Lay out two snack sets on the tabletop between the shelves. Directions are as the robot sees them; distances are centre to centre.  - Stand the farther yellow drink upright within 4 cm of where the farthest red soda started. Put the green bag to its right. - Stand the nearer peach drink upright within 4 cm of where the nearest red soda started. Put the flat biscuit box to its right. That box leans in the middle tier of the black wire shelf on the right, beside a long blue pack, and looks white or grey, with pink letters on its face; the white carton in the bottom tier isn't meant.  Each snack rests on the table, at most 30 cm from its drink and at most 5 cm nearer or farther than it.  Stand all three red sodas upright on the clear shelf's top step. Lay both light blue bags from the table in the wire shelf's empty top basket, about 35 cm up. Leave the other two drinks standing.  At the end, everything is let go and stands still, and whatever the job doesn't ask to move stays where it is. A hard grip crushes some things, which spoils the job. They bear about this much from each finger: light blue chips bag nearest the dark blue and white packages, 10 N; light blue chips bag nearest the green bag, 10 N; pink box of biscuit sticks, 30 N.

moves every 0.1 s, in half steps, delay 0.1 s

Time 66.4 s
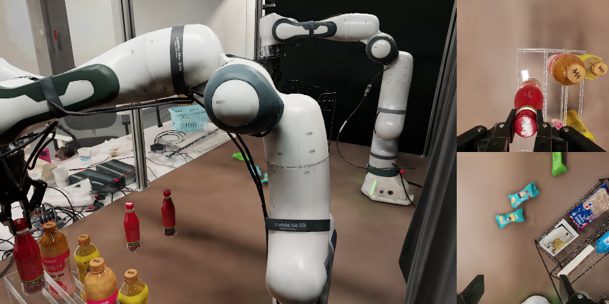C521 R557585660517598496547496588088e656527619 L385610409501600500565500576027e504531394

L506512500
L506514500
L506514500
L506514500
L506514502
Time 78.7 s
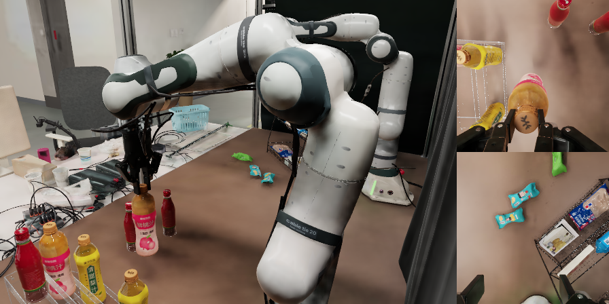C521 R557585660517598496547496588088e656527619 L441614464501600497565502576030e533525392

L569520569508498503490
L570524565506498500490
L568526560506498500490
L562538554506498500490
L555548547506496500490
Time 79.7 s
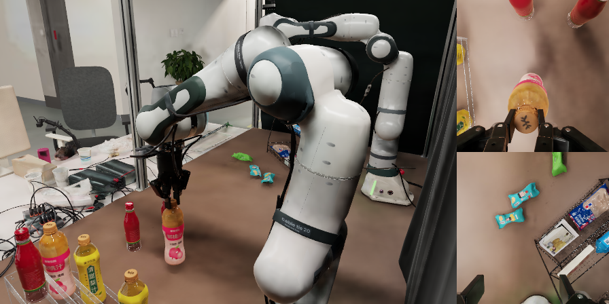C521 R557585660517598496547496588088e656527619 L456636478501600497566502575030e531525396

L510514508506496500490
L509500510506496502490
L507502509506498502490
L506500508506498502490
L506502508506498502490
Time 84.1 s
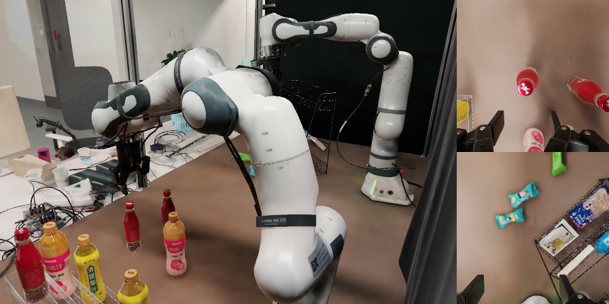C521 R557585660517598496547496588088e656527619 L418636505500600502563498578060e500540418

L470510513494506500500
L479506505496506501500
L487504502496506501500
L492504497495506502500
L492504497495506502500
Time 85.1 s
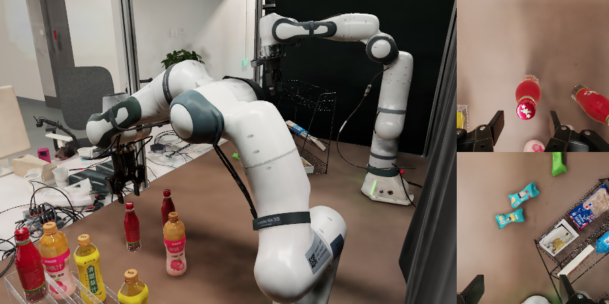C521 R557585660517598496547496588088e656527619 L415645507502600501563498578060e494545422

L489492500496506505500
L491488501496506505500
L491486501497506503500
L493486502497506503500
L493488502497506503500
L494488500497506503500
L494490500497506503500
L494488500497506503500
L494488500497506503500
L494488500497506503500
L494488500497506503500
L494488500497506503500
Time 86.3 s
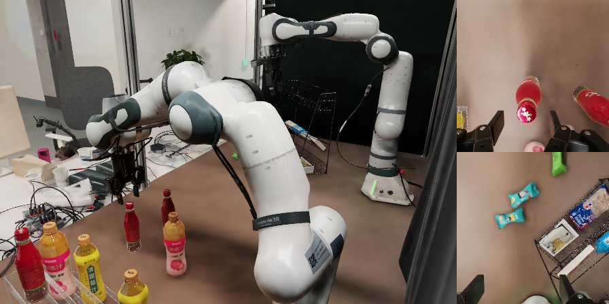C521 R557585660517598496547496588088e656527619 L414645507502600501563498578060e494545423

L496490501497504503500
L498494499
L503498499
L503498497
L503500497
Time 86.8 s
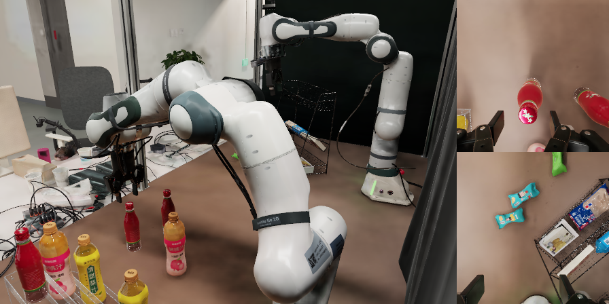C521 R557585660517598496547496588088e656527619 L413644508500600501564499577060e494545423

L504500495
L503500497
L503500497
L503500497
L503500497
L502498494
L501498496
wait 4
L503526497
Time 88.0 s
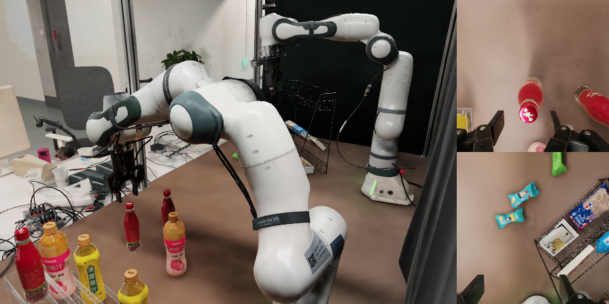C521 R557585660517598496547496588088e656527619 L414643507500600500564500576060e494546423

L505552498
L505560498
L504558499
L502538501502500501495
L503518499503500503495
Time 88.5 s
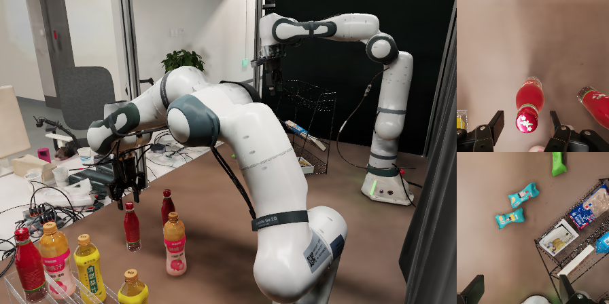C521 R557585660517598496547496588088e656527619 L414652507502600498565500576060e492548425

L501504498503500503490
L501498498503500503495
L503498497503500503491
L503498497503500503495
L503498497503500503490
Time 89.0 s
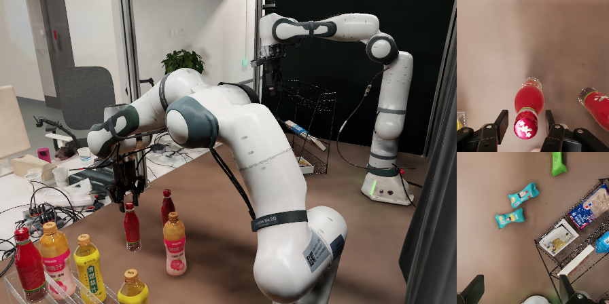C521 R557585660517598496547496588088e656527619 L414653507502600499565500576046e492548425

L503500497503500503494
L503500497503500503460
L504500495501500503460
L505498493501500503461
L506498494501500503473
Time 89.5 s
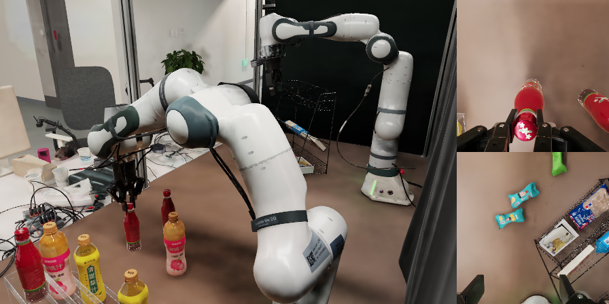C521 R557585660517598496547496588088e656527619 L414653508501600499565500576027e492548425

L506498494502498501473
L506498494502498501473
L505498493
L506498494
L506498494
L506498494
L506474494
L506452494
L511420474
L517394451
L525382424
L531384405
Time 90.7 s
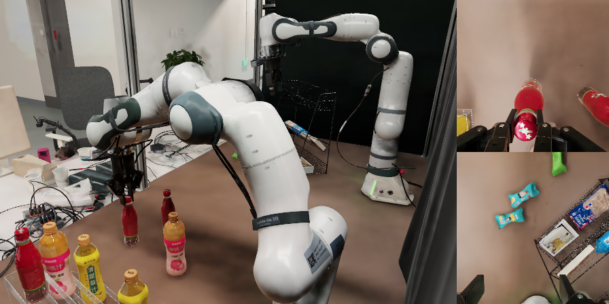C521 R557585660517598496547496588088e656527619 L413641504499600499565502576027e496544421

L536392392
L539402389
L541408389505500493490
L541414391505500493490
L538418393506500494490
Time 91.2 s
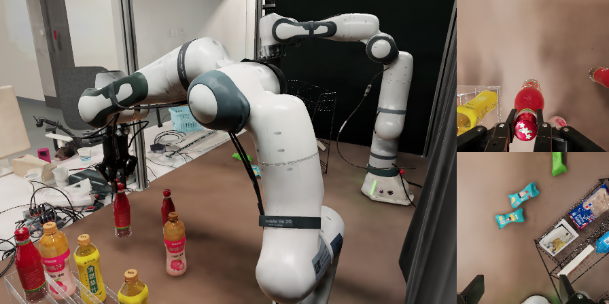C521 R557585660517598496547496588088e656527619 L414622484498600497565504576027e506534410

L537420394506500494490
L534424391506500494490
L532426391506500494490
L529434400506500494490
L526444409508500494490
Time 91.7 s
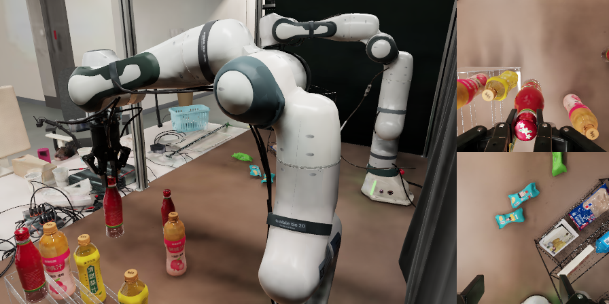C521 R557585660517598496547496588088e656527619 L416607463498600496565504576027e517528400

L524454426508500494490
L521460429508500494490
L519464428508500494490
L518466432508500494490
L515468429508500494490
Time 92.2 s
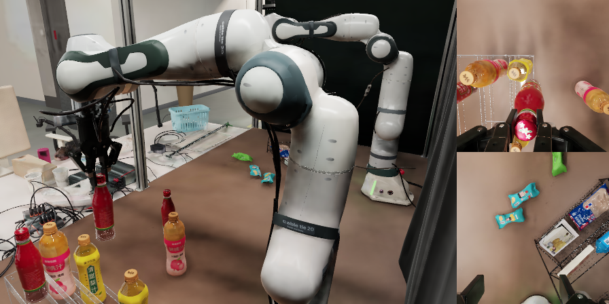C521 R557585660517598496547496588088e656527619 L415599447498600496564504576027e523526394

L513468426508502496490
L512470430508502496490
L509474427508502496490
L506478424508500496490
L503482427508500496490
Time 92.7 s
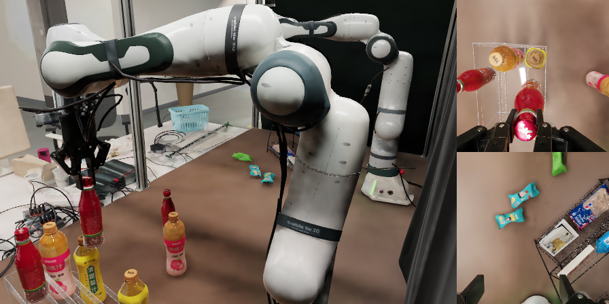C521 R557585660517598496547496588088e656527619 L413594431499600497565503576027e526525390

L499486425506502496490
L495490424505502498490
L493492430505502498490
L489498428
L484504426
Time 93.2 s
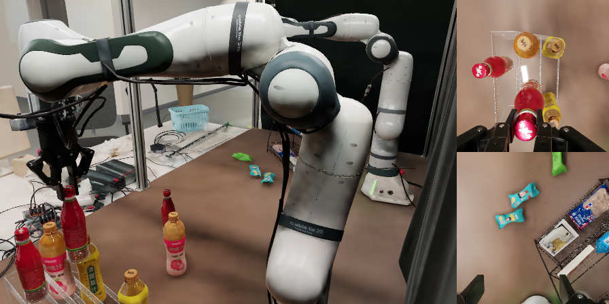C521 R557585660517598496547496588088e656527619 L409593415500600498565502576027e527525388

L482506432
L474518436
L471526445
L467530456
L468530465
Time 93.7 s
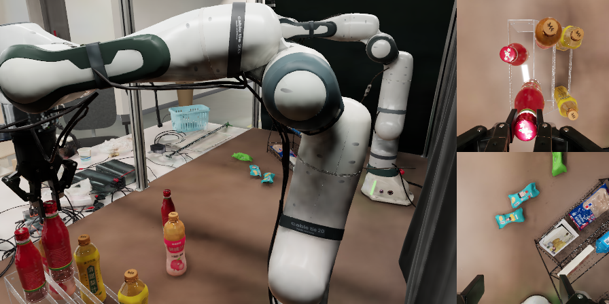C521 R557585660517598496547496588088e656527619 L406595401500600498565501576027e525525387

L473522480
L478522490
L484520497
L485520499
L487520500
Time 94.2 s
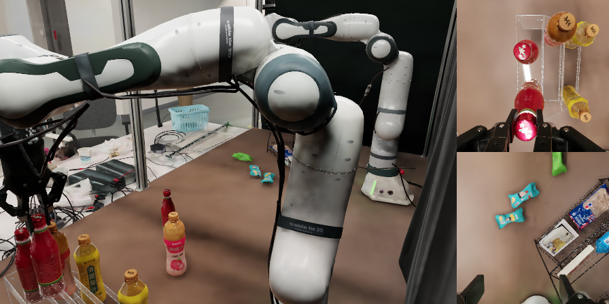C521 R557585660517598496547496588088e656527619 L403600397501600498565501576027e522526387

L490522499
L490522499
L490522499
L491518501
L492512504
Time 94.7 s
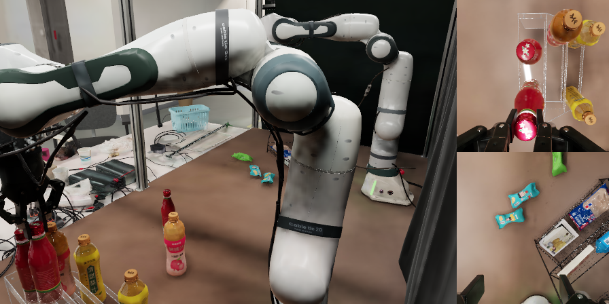C521 R557585660517598496547496588088e656527619 L402603395501600498565501576027e522526387

L494506506
L494504506
L494502506
L494502506
L494502506
L494502506
L494502506
L495504507
L497504508
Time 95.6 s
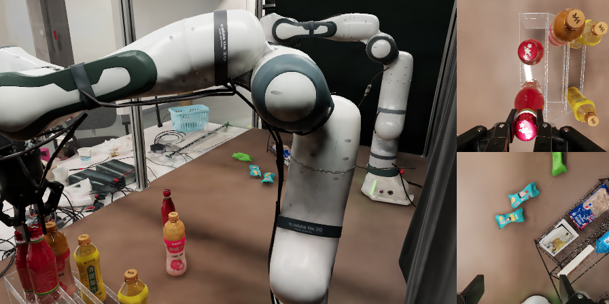C521 R557585660517598496547496588088e656527619 L401603395500600498565501576027e521526387

L499504508
L501502509
L500500511
L499500508
L500500506
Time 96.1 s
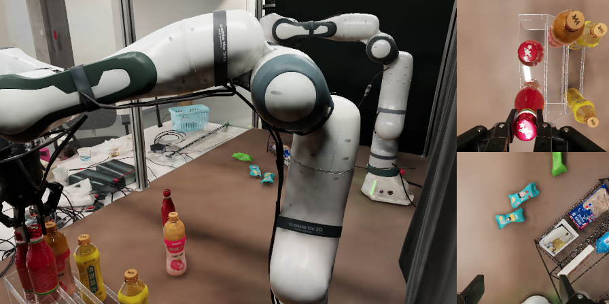C521 R557585660517598496547496588088e656527619 L401604395500600499565501576027e521526387

L500500506
L500500506
L500500506
L500500506
L501500504
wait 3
L497506503
L496512505
L494516506
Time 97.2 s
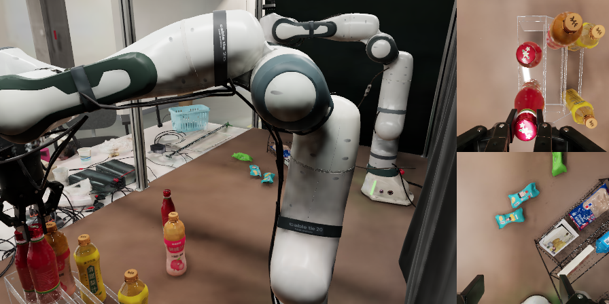C521 R557585660517598496547496588088e656527619 L401604396500600500565500576027e521526387

L496514505
L497514503
L499514502
L500514500
L502516501
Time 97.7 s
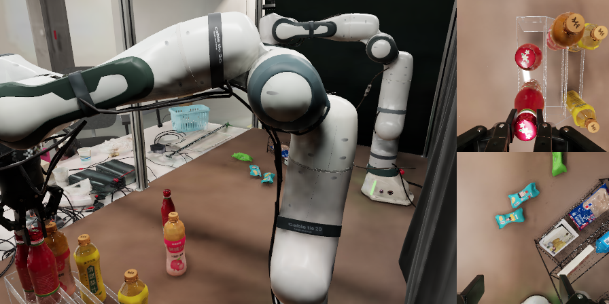C521 R557585660517598496547496588088e656527619 L400607397500600500565500576027e520526388

L502518501
L502518501
L502518501
L502518501
L502516501
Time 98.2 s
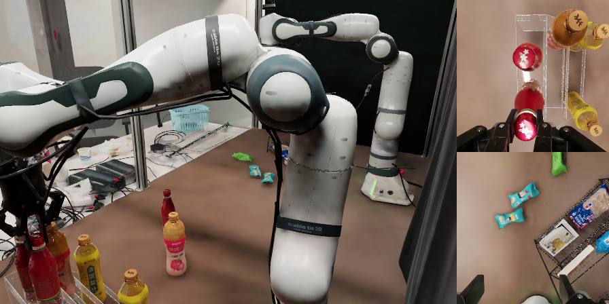C521 R557585660517598496547496588088e656527619 L400610397500600500565500576027e520526388

L500516500
L500518500
L500516500
L502518501
L502518501
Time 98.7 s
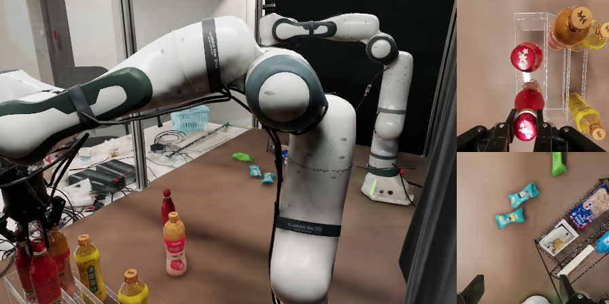C521 R557585660517598496547496588088e656527619 L400614397500600500565500576027e519526388

L502516501
L502518501
L502520501
L500500500
hold
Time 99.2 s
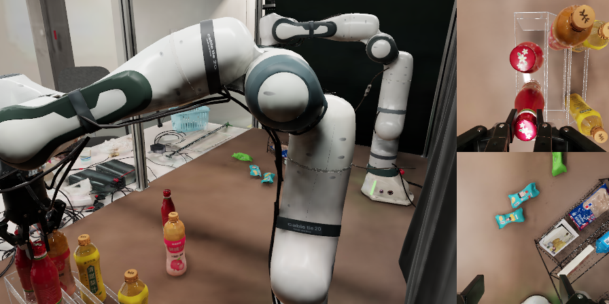C521 R557585660517598496547496588088e656527619 L400615397500600500565500576027e519526388

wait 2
L500500500500500500533
L500500500500500500533
L500498500500500500533
L500496500500500500524
L499470502500500500512
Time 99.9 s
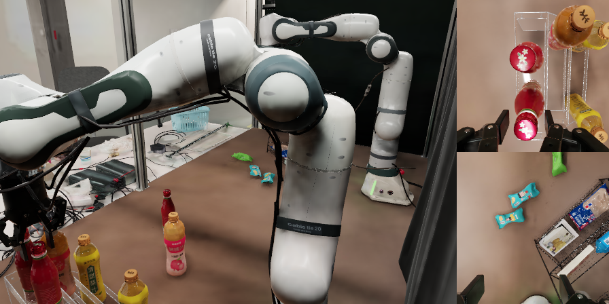C521 R557585660517598496547496588088e656527619 L400615397500600500565500576060e519526388

L499444502
L501426515500516500500
L505416527501532498500
L511426546499544497500
L513438560499548497500
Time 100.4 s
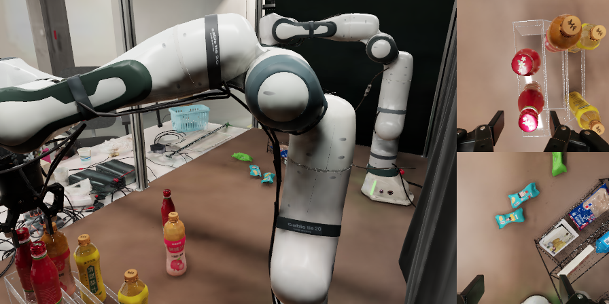C521 R557585660517598496547496588088e656527619 L399605399499600500574501567060e519526388

L513458572499550497500
L512472579499552497500
L511488578499552497500
L509498577499552496500
L507508575498550495500
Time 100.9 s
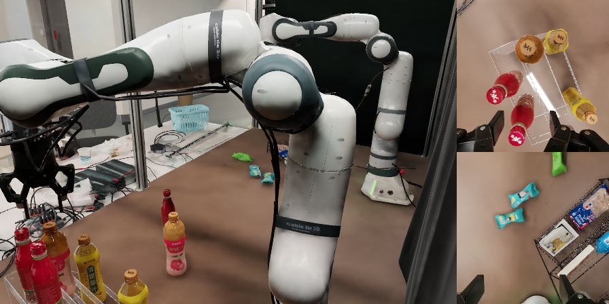C521 R557585660517598496547496588088e656527619 L400601414498600501592501538060e519527390

L504516573497550497500
L500524572497550497500
L495530573499552497500
L492536569498552499500
L491538567498550499500
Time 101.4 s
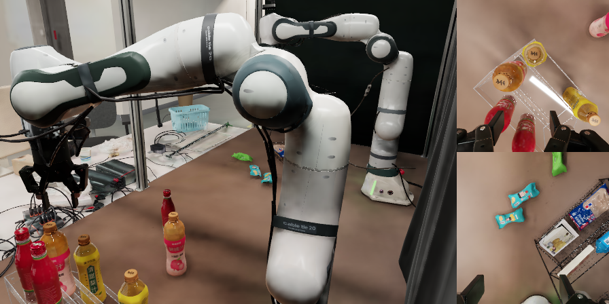C521 R557585660517598496547496588088e656527619 L401606427500600500600500505060e516527393

L492544565500550500500
L494546564500550500500
L496552558500552500500
L500556555498552499500
L502560549498552499500
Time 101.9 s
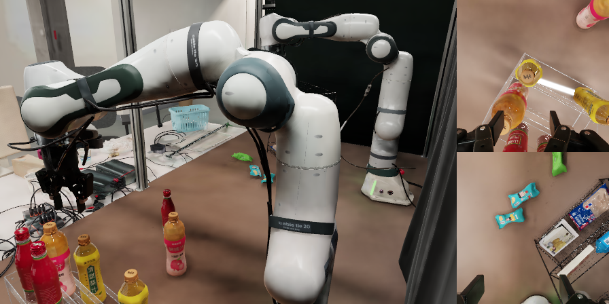C521 R557585660517598496547496588088e656527619 L400616438500600500596500471060e512529397

L503564546500550500500
L502546530499536502500
L503544522499532502500
L504538518499530502500
L505538517500530500500
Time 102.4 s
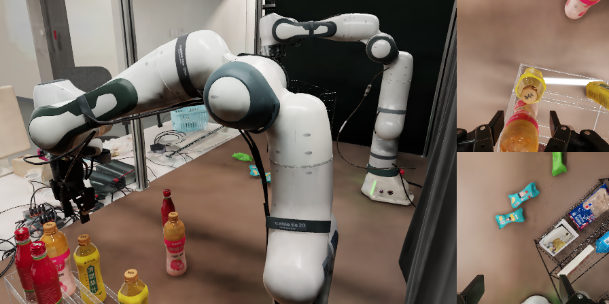C521 R557585660517598496547496588088e656527619 L399626444500600500585500447060e508530399

L506528513498522499500
L505526510498516499500
L505524510499512502500
L504522508499510502500
L506522506499508502500
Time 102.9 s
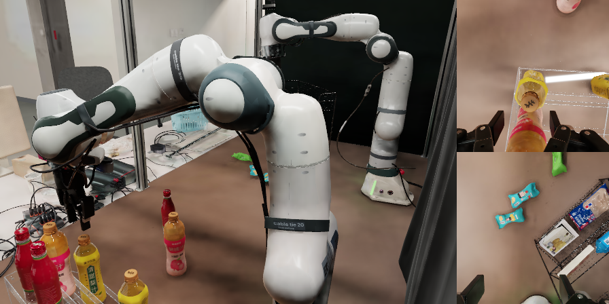C521 R557585660517598496547496588088e656527619 L399631445501600500579500439060e506531400

L506520506500508500500
L506520506500508500500
L504518506498508499500
L504514506
L504508506
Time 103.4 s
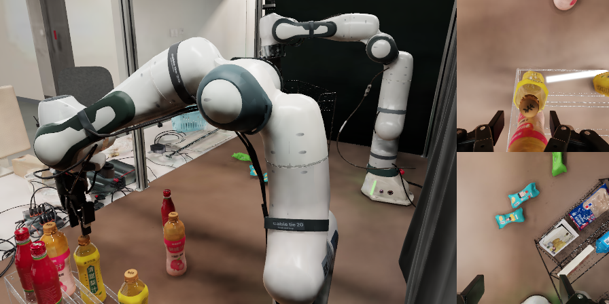C521 R557585660517598496547496588088e656527619 L400634445501600500576499435060e506532401

L502504505
L502500505
L502500505
L502500505
L502500505
L502500505
L502500505
hold
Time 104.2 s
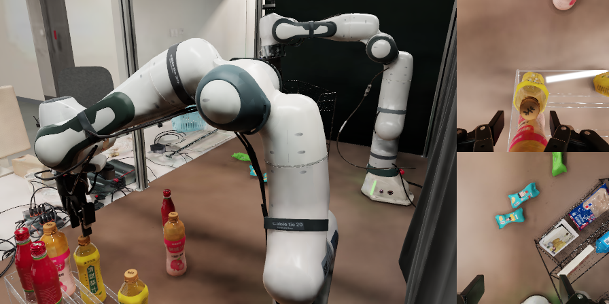C521 R557585660517598496547496588088e656527619 L400635446501600500576499435060e505532401

hold
L499500496
L498500493
L498500493
L499500496
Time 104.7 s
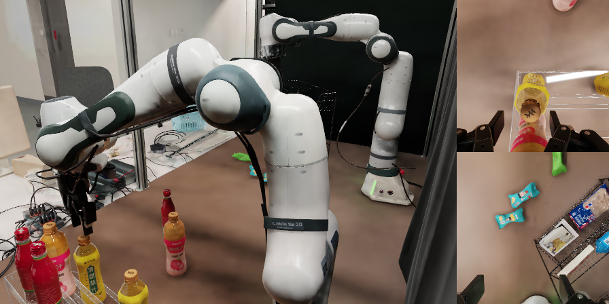C521 R557585660517598496547496588088e656527619 L400635447501600500576499435060e505532401

hold
hold
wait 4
L501526496
L504552495
L504558495
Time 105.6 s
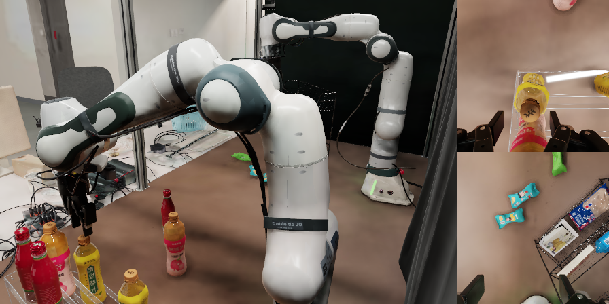C521 R557585660517598496547496588088e656527619 L400637447501600500576500435060e505532401

L501554496
L499534497500500500495
L496516499499500502495
L496504499500500500490
L498500499500500500494
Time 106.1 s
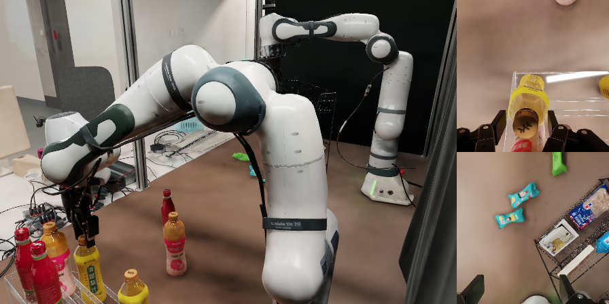C521 R557585660517598496547496588088e656527619 L401644446500600500576500435055e504533402

L498498499500500500490
L498500499500500500495
L498500499500500500491
L498500499500500500495
L498500499500500500460
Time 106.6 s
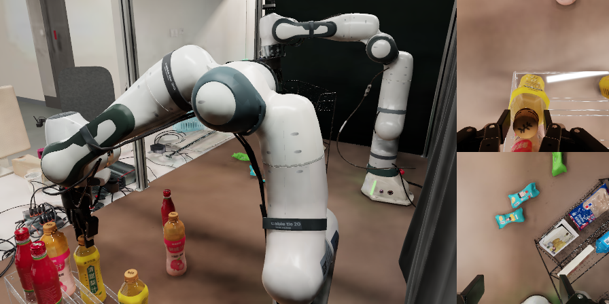C521 R557585660517598496547496588088e656527619 L401644446500600500576500435041e504533402

L498500499500500500460
L498500499500500500460
L498500499500500500469
L498500499500500500469
L498500499500500500469
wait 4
L498476499
L498454499
L498426499
L500400500
